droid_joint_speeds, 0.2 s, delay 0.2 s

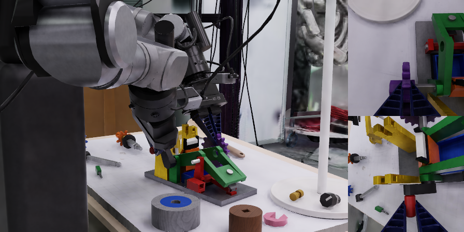R joints 9 -24 43 -116 -21 45 -57, 204 31 90, 38 60 -71, 18 -80 -58, 15. L joints -41 40 -55 -83 71 47 130, 371 47 85, 12 -55 -83, -97 -22 1, 11. Camera -261 -909 385, 47 86 -21, 88 -48 0

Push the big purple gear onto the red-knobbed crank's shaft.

[0.00, 0.00, 0.00, 0.00, 0.00, -0.01, 0.00, 1.00, 0.06, 0.04, 0.01, -0.04, 0.04, -0.07, 0.07, 1.00]
